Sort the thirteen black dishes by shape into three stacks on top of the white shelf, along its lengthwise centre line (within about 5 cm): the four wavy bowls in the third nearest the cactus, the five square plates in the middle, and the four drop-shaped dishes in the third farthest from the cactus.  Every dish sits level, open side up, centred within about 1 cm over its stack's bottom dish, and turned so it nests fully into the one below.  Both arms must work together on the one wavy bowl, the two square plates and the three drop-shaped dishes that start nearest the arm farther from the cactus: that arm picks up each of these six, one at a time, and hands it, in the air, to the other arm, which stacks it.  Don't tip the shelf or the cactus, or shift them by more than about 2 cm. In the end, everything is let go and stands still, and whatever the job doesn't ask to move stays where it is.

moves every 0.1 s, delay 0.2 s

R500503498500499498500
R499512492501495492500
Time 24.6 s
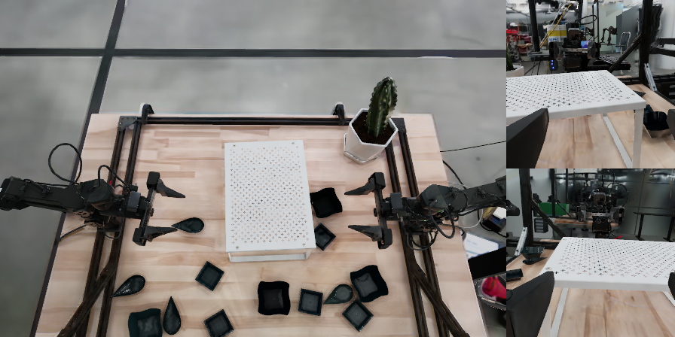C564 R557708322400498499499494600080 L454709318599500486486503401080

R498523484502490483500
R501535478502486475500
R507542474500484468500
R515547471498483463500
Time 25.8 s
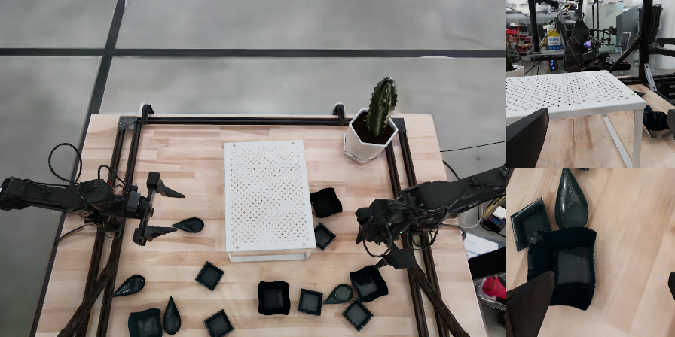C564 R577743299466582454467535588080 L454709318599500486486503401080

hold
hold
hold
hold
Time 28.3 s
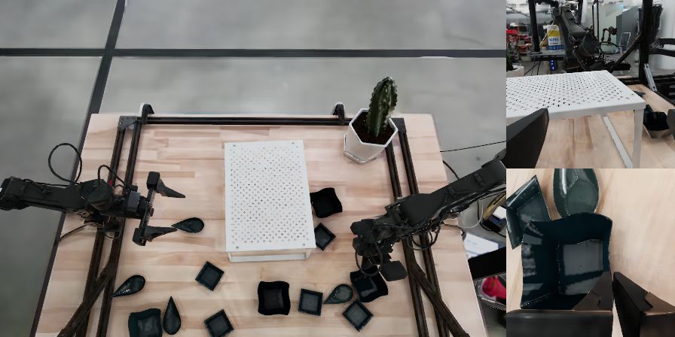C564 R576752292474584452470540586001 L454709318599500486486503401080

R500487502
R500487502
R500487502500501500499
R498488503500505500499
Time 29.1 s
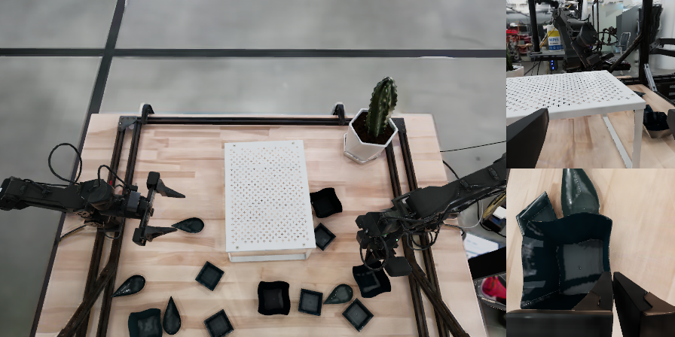C564 R576744295472584454477540589001 L454709318599500486486503401080

hold
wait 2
R493492502500503501499
R478474511498512503499
R463452523496523505499
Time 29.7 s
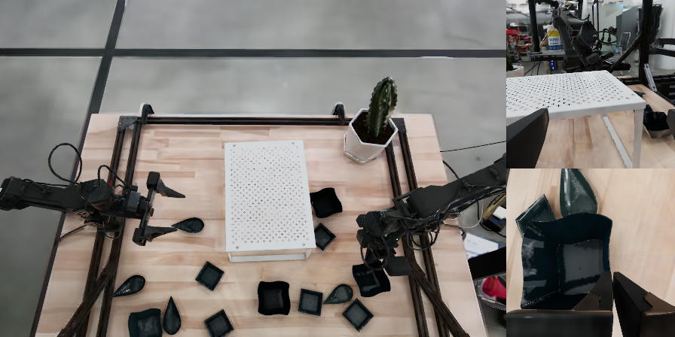C564 R576743295471584455477540589001 L454709318599500486486503401080

R458436535495530507499
R463431542495531508499
R474439540496527508499
R487460527498518505499
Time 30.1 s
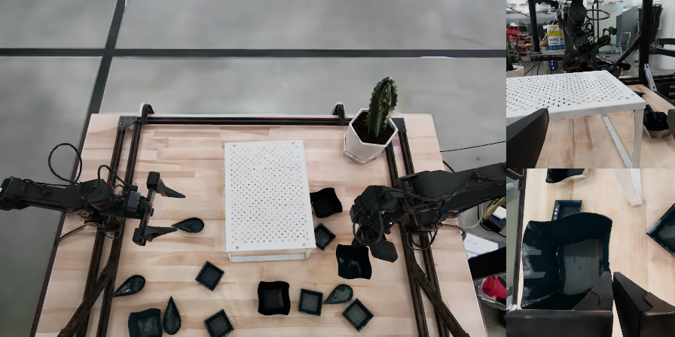C564 R562724305451579463503544590001 L454709318599500486486503401080

R496484511499508502499
R499496503
hold
hold
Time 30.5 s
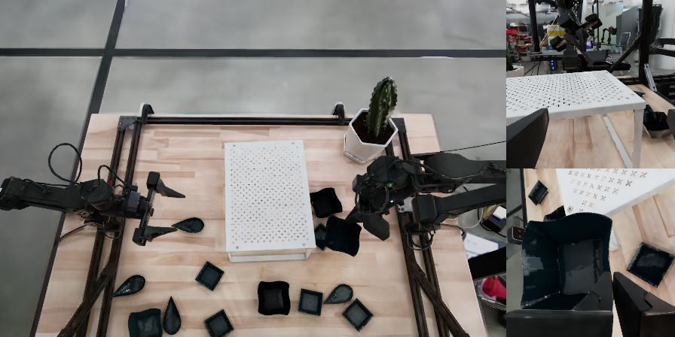C564 R557710315440575473520547586001 L454709318599500486486503401080

hold
hold
R497499502500501499499
R488496511500507498499
R476491523500516496499
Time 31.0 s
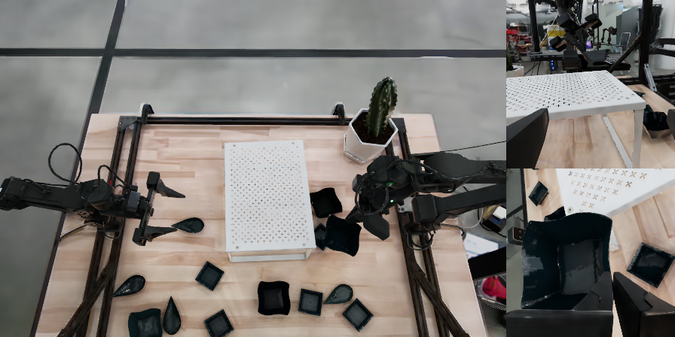C564 R556710315439575473520547586001 L454709318599500486486503401080

R466489535499524495499
R459489545499529495499
R456492554499532494499
R455495559499533495499
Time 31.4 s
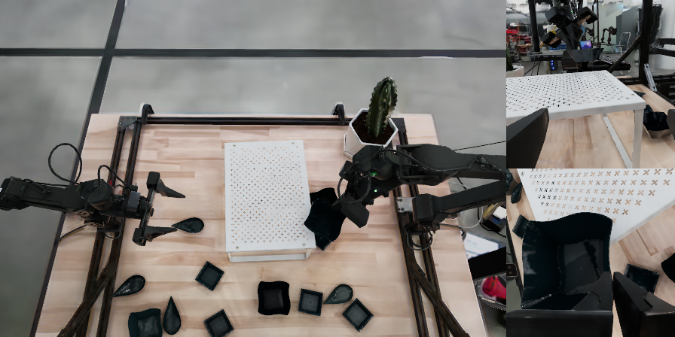C564 R546707325439578487543546578001 L454709318599500486486503401080

R458498562499533496499
R463502561500531497499
R471505555500527498499
R479505543500520499499
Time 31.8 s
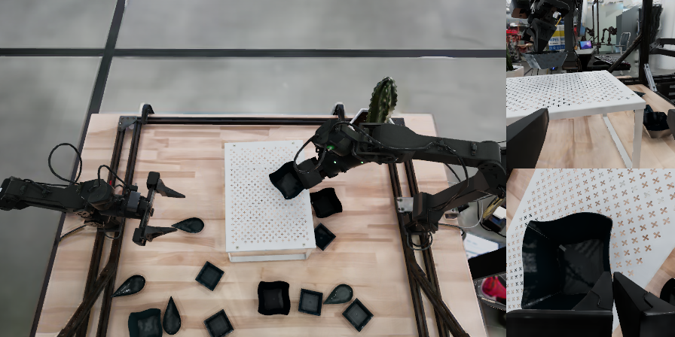C564 R530706349445583513575542550001 L454709318599500486486503401080

R488504527500512499499
R495502511500505499499
hold
hold
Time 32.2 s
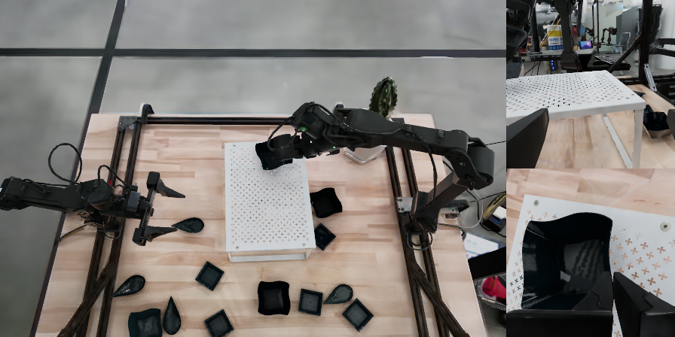C564 R523708364452584526586540530001 L454709318599500486486503401080

hold
hold
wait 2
R499504504 L499502497502503501460
R498507507500500501499 L497503494505507503460
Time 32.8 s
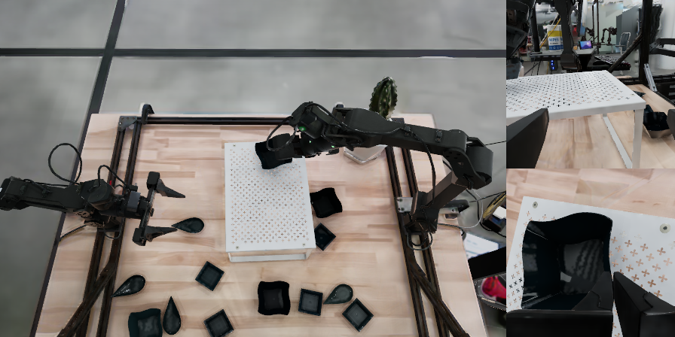C564 R522708364452584527587540530001 L454709318599500486486503401080

R499510506 L497504493505509503460
R499511503499500501499 L497504492505509502471
R499510500 L497504493505509501483
R500508500 L496504493505509501494
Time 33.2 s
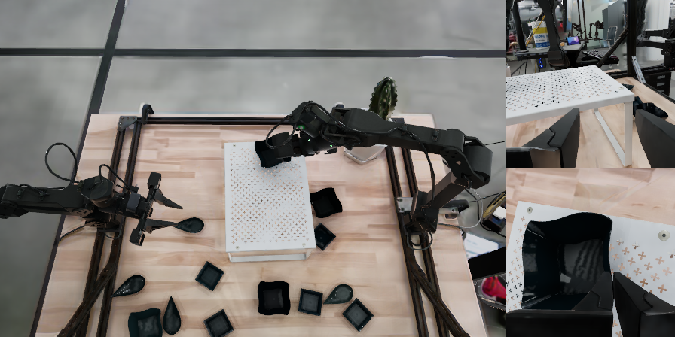C564 R522711366451583527586541530001 L453710316597503477477507403030

R500504500500500500514 L496505492505509501500
R501500500500500500512 L496505491504509501500
R501497499500500500509 L497504493504509501500
R500496499 L497504493504509500500
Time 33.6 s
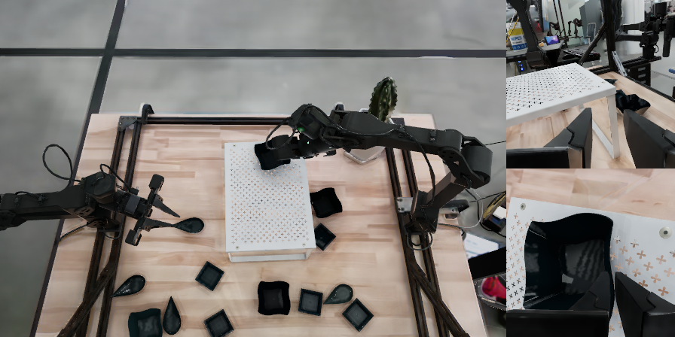C564 R522713366451583526586542529008 L451712313594506466465514407019

R501492499 L497505492504509500500
R503488498 L496505492504509500500
R504486497502497499500 L496505493504509501500
R503488495504493498500 L496505493504509501500
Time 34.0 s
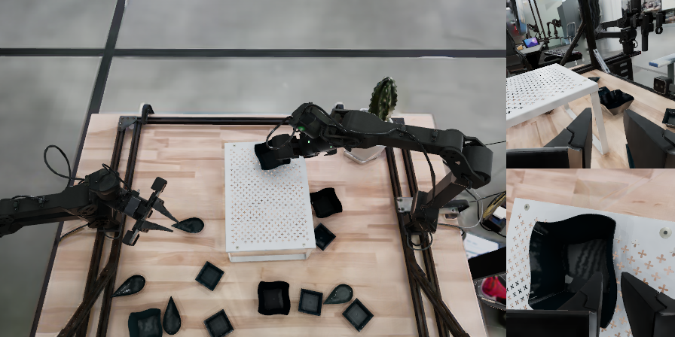C564 R522711366451583526586541529012 L450714310589508455454518413019

R502490491506490498500 L497504493504509500500
R503493488506488498500 L497504492504509499500
R503496486506488499500 L497504492504509499500
R502498486506489499500 L496505493504508500500
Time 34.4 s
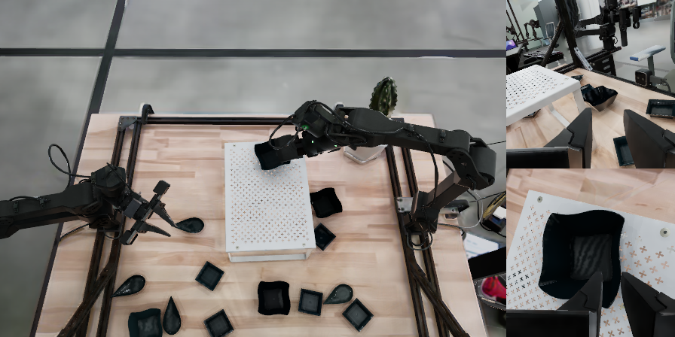C564 R523707363450583526583538540012 L448715307583512445444523420019

R502500486505490499500 L496505493504508500500
R502499486505490499500 L496504493504509500500
R502499486505490499506 L497505493503509500500
R501499485505490499506 L497504493503509499500
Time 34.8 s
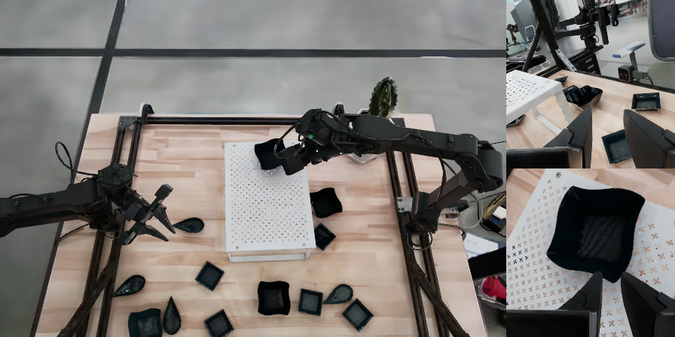C564 R524706357448582524577533555012 L446717304576515436435527429019

R501500486505490499500 L496504493503509499500
R502501486505490499500 L496504493504509499500
R502501485505490499500 L496504493504509499500
R502500485505490499500 L496505493503509500500
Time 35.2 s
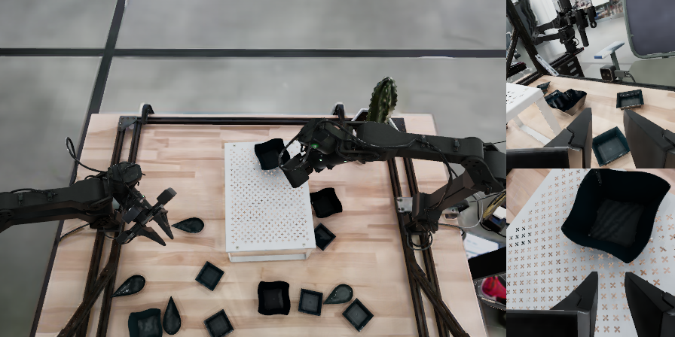C564 R524706352446581521568528567018 L445719302567517428427531439019

R501500486504490499500 L496505493503509500500
R501501486504489499500 L496504493503509499500
R501501485505489499500 L496504493504509499500
R502501485505490500500 L497504493504509499500
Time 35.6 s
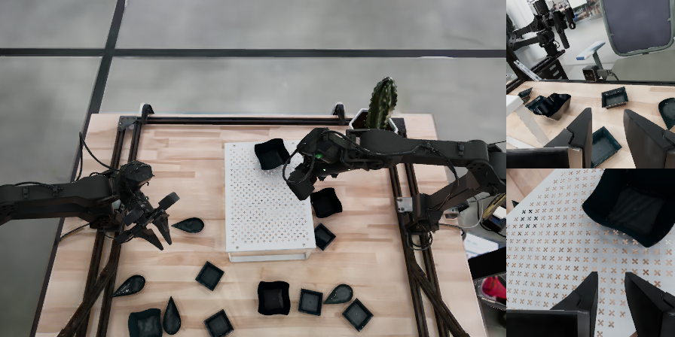C564 R525706346444581518558523578018 L443721299558520421420534450019

R501501485504490500500 L497505493503509500500
R501501486504489499500 L496505493503509499500
R501502486505489499500 L496504494503509499500
R501502485505490500500 L496504493503509499500
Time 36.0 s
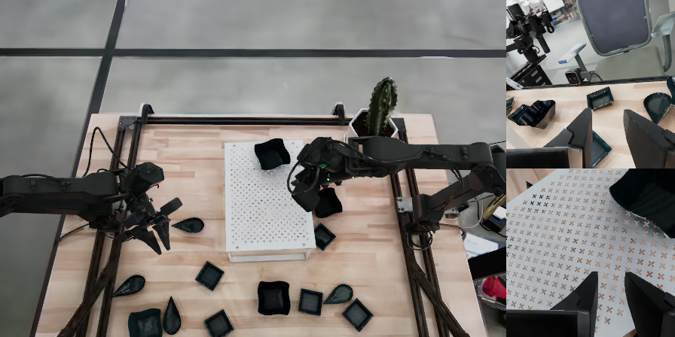C564 R525706340442580515546517587018 L442722296548523415415537462019

R501502485505490500500 L496504493503509499500
R501501485505489499500 L496505493503509499500
R501502486505489499500 L496504494503509499500
R501502485505488500500 L497504494503509499500
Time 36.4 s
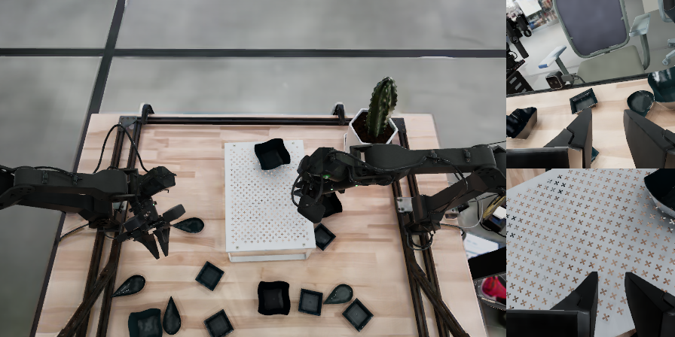C564 R525707334441580511533511594018 L440725294537527411411538475019

R501502486505489500500 L497504493503509499500
R501502486505488499500 L496505493503509499500
R502502485505488499500 L496505493503509499500
R501502486505488500500 L496505494503509498500
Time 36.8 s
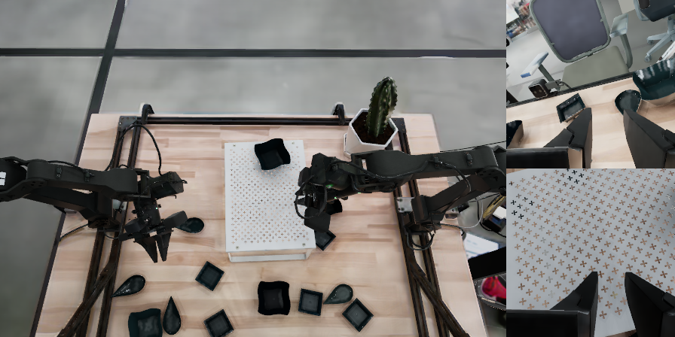C564 R525708328440579507517504598018 L438726291526530408410541488019

R501502485505488500500 L497505494504509498500
R501502486505488499500 L497505494504509499500
R501502485506487499500 L496505493503509498500
R501502485506486500500 L496504493503509498500
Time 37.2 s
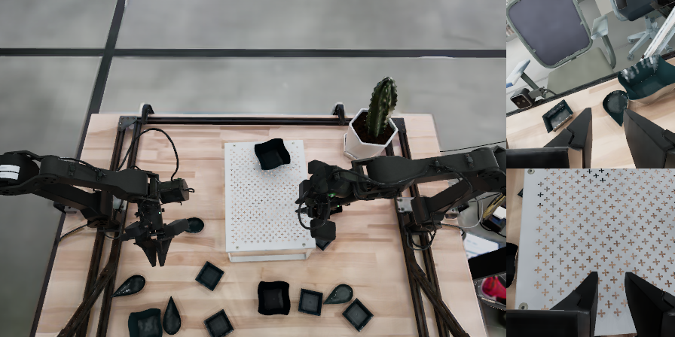C564 R525708322439579502501498600018 L437728289515533407410543501019

R501503486506486500500 L497505494504509498500
R501503485506486500500 L497505494504509498500
R501502485506486500500 L497505494503509498500
R501503485506486500500 L497505494503510498500
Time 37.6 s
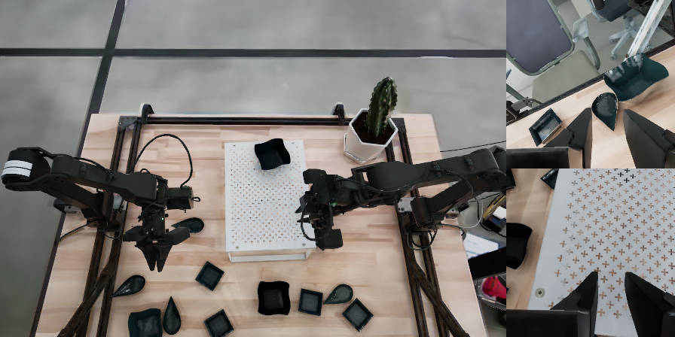C564 R526709316440580497482490598018 L435730286504537407412545515019

R500504486506485499500 L496505494503510498500
R500504486506485499500 L496505494504509497500
R501504486507485500500 L496505494504509497500
R501504485507485500500 L497505494503509498500
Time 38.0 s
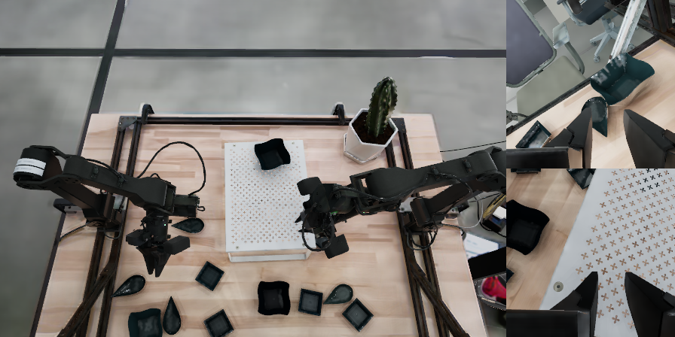C564 R526710311442581491462483591018 L434731284493541409417548528019

R501504486507484500500 L497505494503509497500
R500504486506484500500 L497505494503509497500
R500506486506485500500 L497505494504509497500
R500506486507485500500 L497505494504509497500
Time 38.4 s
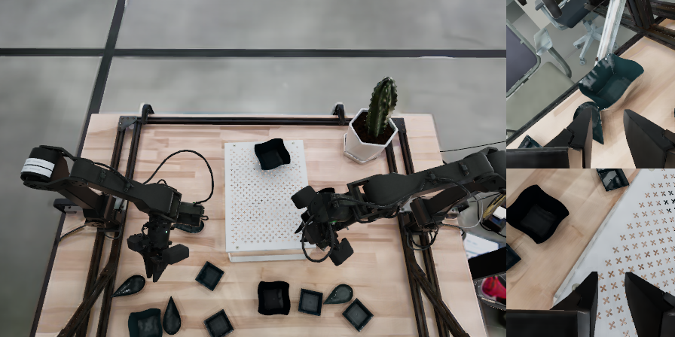C564 R526712305444582486444475579018 L433733282483546413423549540019

R500506487507485500500 L496505494504508498500
R500506487506486500500 L496505494503508497500
R500507487506486500500 L497505494503508497500
R500508487506486500500 L497505495503508497500
